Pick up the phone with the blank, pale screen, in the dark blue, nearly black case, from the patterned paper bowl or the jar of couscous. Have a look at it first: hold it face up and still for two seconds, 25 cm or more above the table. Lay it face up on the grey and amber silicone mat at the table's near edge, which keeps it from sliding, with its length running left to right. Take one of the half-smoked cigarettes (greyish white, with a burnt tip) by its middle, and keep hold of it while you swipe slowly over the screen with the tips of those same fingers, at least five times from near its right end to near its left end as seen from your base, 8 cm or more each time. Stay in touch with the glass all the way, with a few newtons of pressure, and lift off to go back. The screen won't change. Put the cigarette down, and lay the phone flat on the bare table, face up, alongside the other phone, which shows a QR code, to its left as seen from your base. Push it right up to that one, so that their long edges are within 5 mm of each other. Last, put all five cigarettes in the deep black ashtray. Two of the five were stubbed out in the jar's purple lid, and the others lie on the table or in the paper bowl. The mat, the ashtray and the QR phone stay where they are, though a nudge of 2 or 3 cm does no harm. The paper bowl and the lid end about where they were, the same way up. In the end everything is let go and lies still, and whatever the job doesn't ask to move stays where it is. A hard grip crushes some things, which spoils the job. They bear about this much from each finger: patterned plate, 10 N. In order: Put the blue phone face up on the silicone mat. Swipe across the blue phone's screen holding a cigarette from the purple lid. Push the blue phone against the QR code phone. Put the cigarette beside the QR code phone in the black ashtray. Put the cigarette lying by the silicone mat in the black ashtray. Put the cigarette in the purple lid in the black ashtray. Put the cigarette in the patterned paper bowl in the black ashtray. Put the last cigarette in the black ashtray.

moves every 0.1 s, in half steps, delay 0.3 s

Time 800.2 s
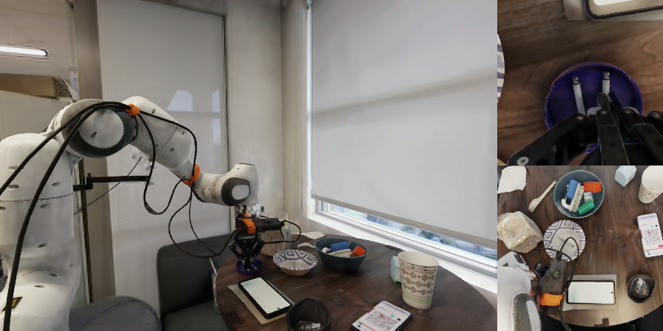C504 R496602451500600499406500466005e419490372

R507440483500510500495
R513410467499518498495
R527408425497550497495
R538418392496578493495
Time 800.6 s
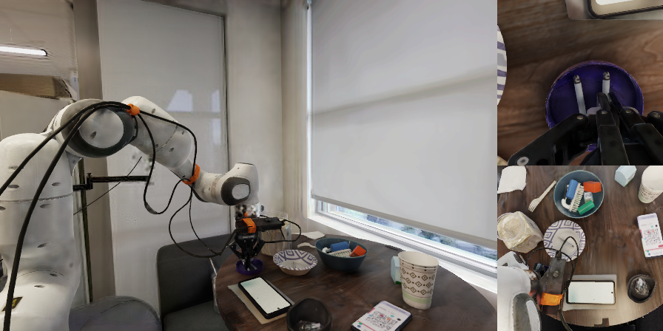C504 R496601452501600500406501466005e419490372

R542440372495598491495
R540460364493606490495
R535478362492610488495
R531486365490612488495
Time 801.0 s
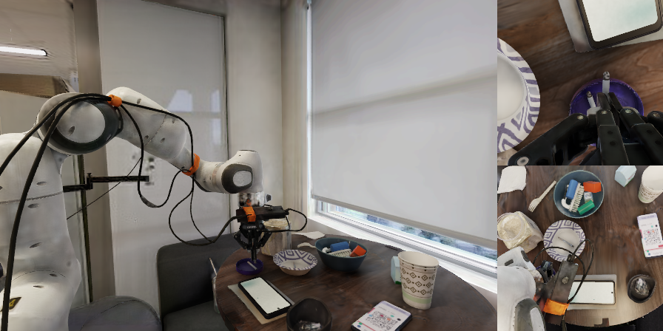C504 R504588441506600499400506494005e414488368

R533492364490612488495
R535496363492612488495
R532508373492602488495
R528520382493592490495
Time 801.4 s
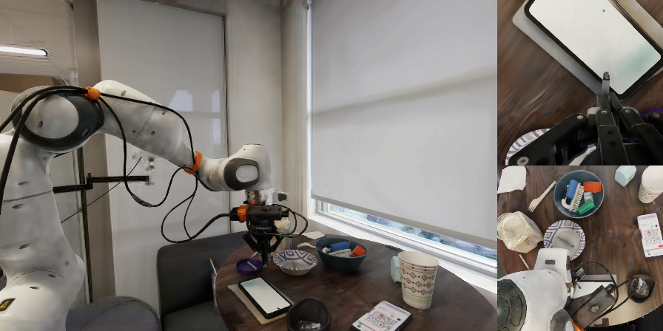C504 R513586422510599492412513545005e410487364

R512530419494570494495
R502536453494552495495
R496528480497532497495
R496518493497520497495
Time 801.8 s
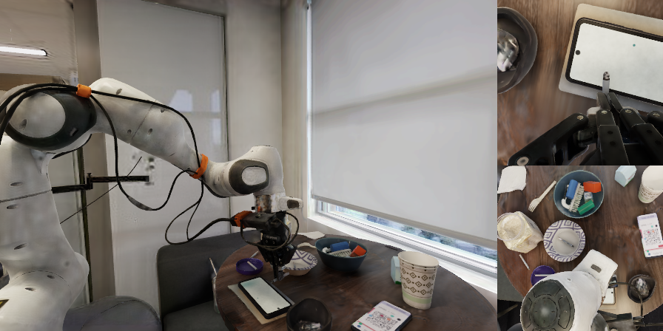C504 R519588407511598486438518577005e410487363

R499508496497512499495
R499504498497508499495
R499502498499508498495
R499502498499508498495
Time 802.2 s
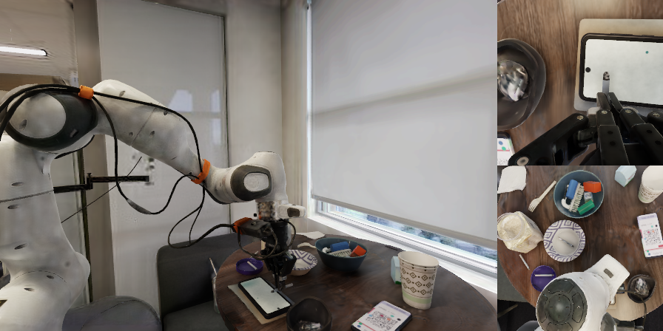C504 R519591403509598483450520585005e411487363

R499502498499506498495
hold
R499502496
hold
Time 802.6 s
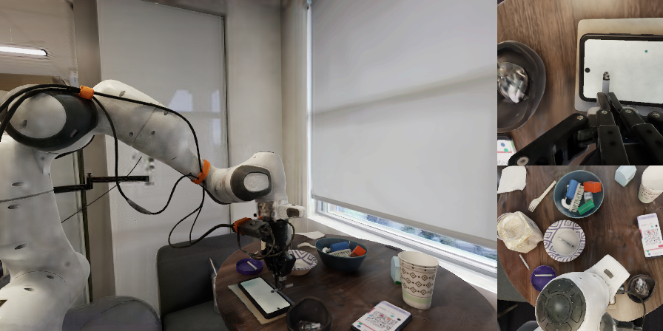C504 R519591403510598482452520586005e411487363

hold
hold
hold
hold
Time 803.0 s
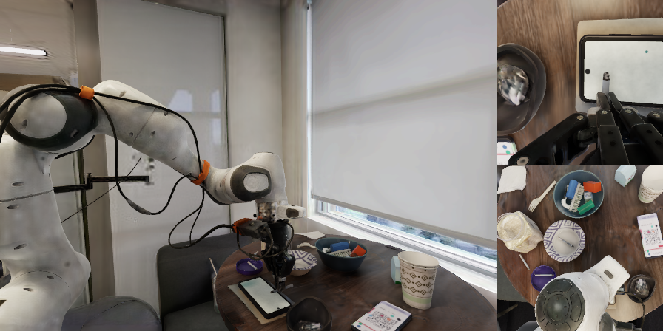C504 R518592402510598482454521586005e411487363

R497508476
R497518449
R497524449
R497526457
R497522476
R496518489
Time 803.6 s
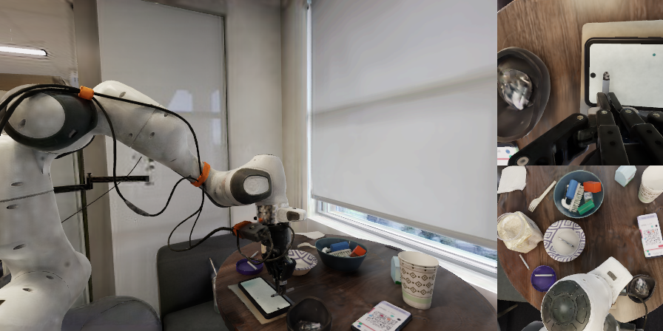C504 R519594398510598482455521587005e411487363

R496514495
R498514494
R499514496
R497516499
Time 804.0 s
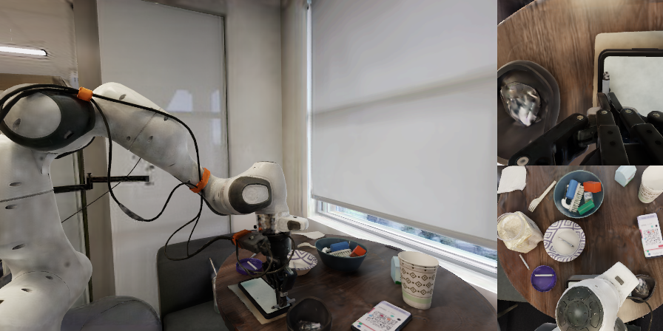C504 R518598396510598482455521587005e411487362

R494516506
R490514514
R482514524
R475512535
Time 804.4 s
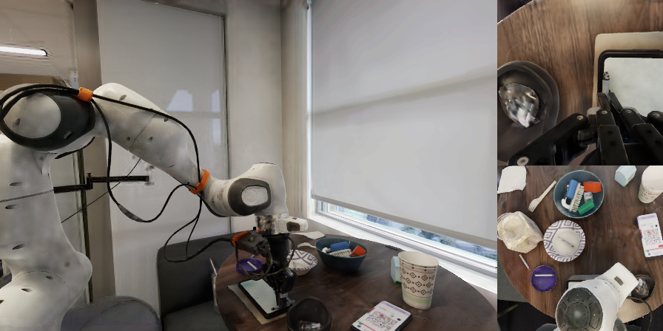C504 R518598396510598481455521587005e411487363

R469510543
R467508548
R462508547
R462508545
R459508544
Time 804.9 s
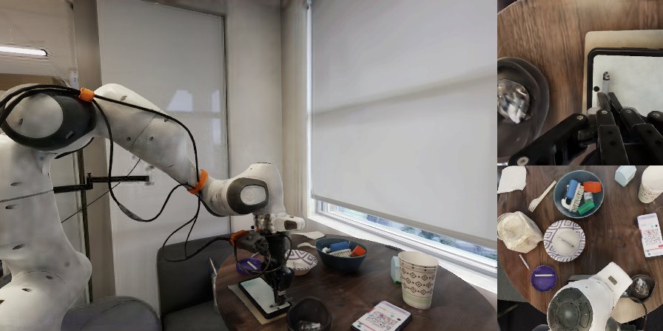C504 R517598400512598481454522586005e411487363

R457508545500502506495
R455508543500502506495
R453508544500504508495
R452508540500504508495
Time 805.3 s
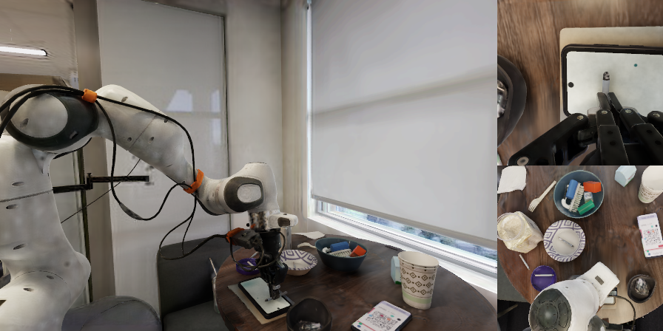C504 R515598405513597481453522586005e410487364

R450508541500504508495
R500500500500500500495
R500500500
R504500492
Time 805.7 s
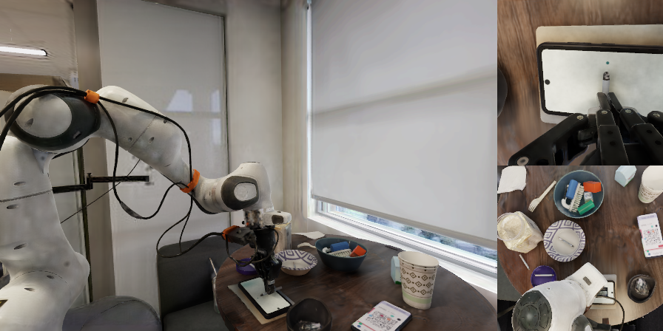C504 R512598411514597482453523586005e410487364

R504500492
R503500495
R503500495
R501500496
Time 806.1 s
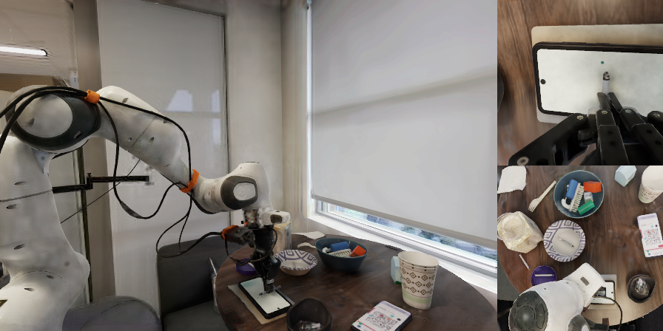C504 R512598411514597482454523586005e410487364

hold
hold
hold
hold
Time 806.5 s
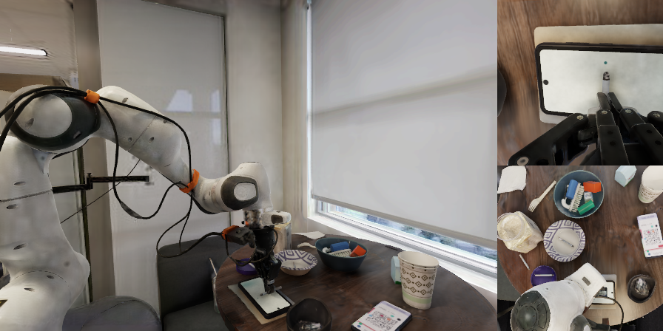C504 R512598411514597481454523586005e410487364

hold
R500484500
R501468496
R518464457499500504495
R532462421500502508495
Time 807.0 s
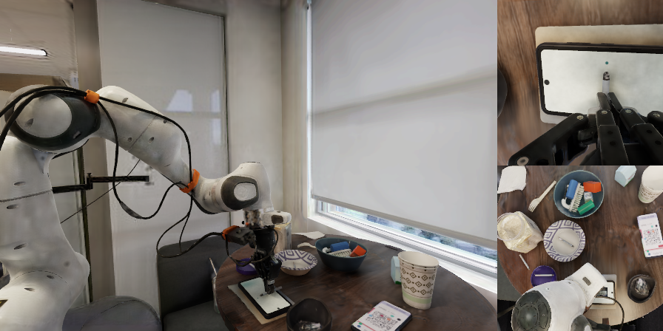C504 R512598411514597482454523586005e409487364

R532468413501504510495
R526476421501504510495
R511484455500504508495
R499486484500502508495
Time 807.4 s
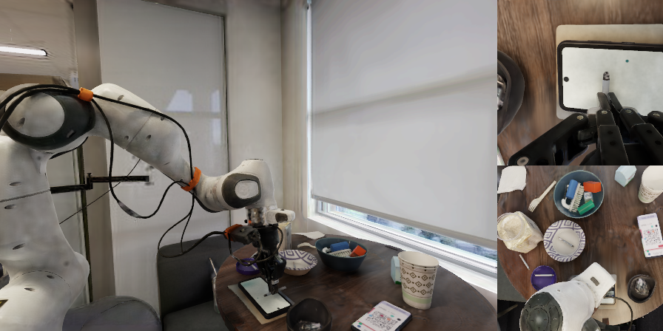C504 R516595402514597482453523585005e409487363

R492486500500502508495
R491486505500502506495
R491488505502502506495
R492488507502502506495
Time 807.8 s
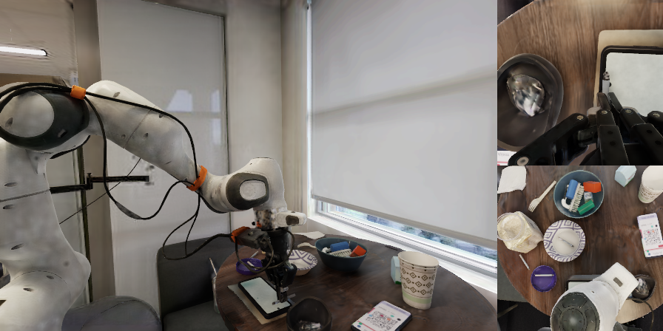C504 R519594396513597481453522585005e409487362

R494488506502502506495
R497490503
R498494501
hold
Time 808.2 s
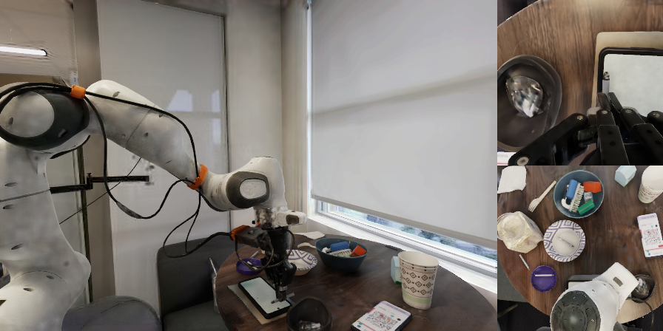C504 R518594396511598482453521586005e409487362

R499502496
R499504498
R499502498
hold
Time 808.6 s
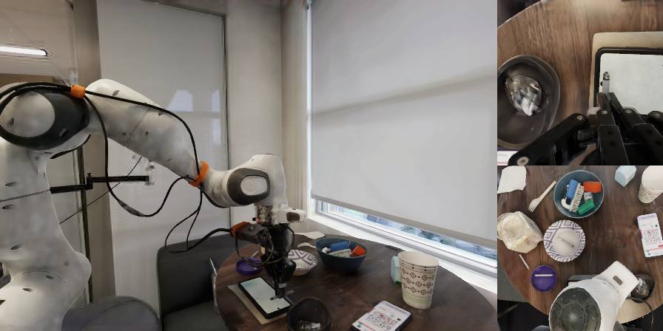C504 R518592397509598482453520586005e409487362

hold
R501508496499502498495
R500514494
R503522491
R505530490
R506534492
R510536497
R513534500
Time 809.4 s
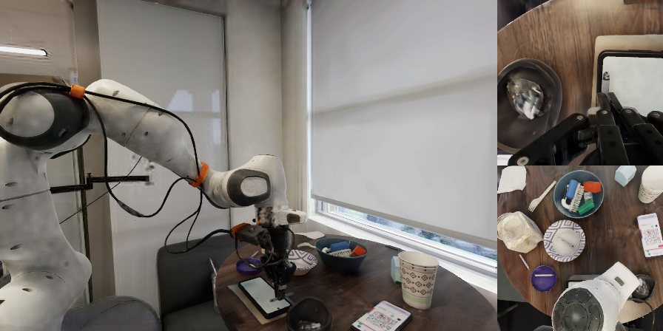C504 R517594395508598482453520586005e409487362

R513530502500500494495
R513526502500500494495
R512524505500502494495
R507520510500502492495
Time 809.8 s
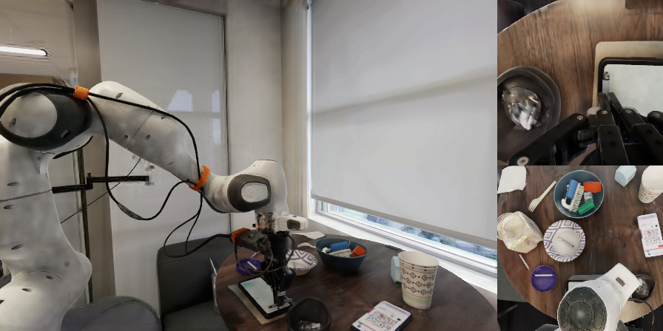C504 R517597395507598482453519586005e411487362

R505516517500502492495
R498514528500502492495
R492512536498502492495
R488512541498502494495
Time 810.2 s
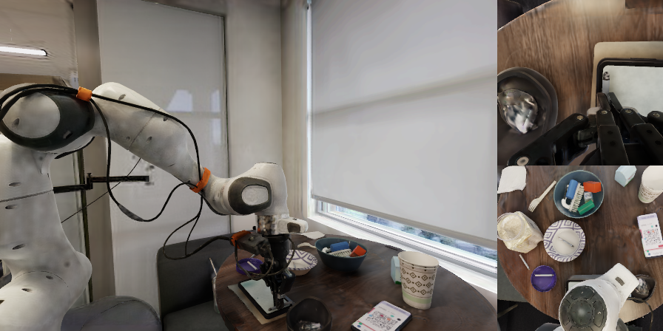C504 R517598396507598482453519586005e411487362

R485510545500502494495
R482510543500504494495
R480508542500504494495
R478508543499504496495
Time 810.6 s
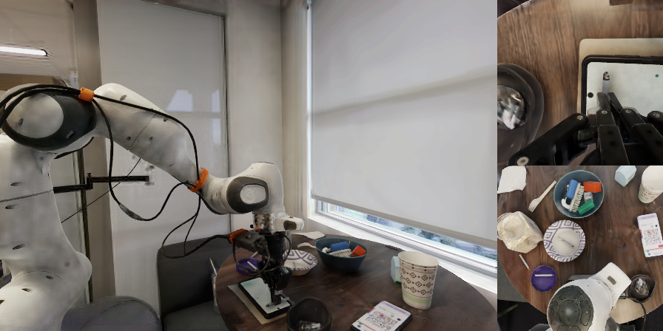C504 R515598400508598482452520586005e411487363

R473508542
R471508542
R471508541
R468508539
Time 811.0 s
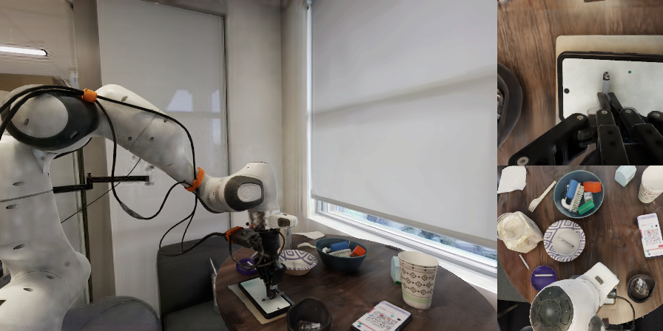C504 R512598406509598482452520585005e410487364

R466508540499506498495
R466508538499506498495
R464508538
R463508537
